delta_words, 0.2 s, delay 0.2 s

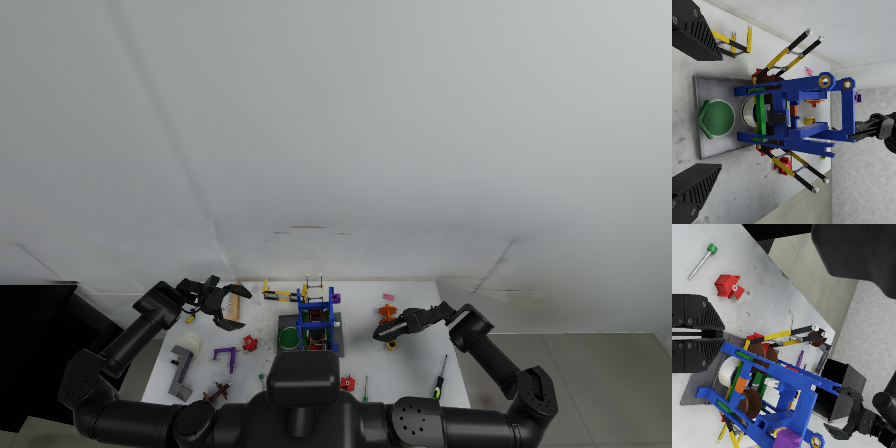R 175 1029 390, -81 57 -16, -33 -22 92, 10. L -292 1016 467, 82 57 -1, -2 0 -100, 107. Camera 1232, 2 74 67, 100 -2 0

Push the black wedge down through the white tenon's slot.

R left 54 up 36 away 15 tipnear 7 cw 5 tipleft 15 close 10 L right 0 tipaway 0 close 1
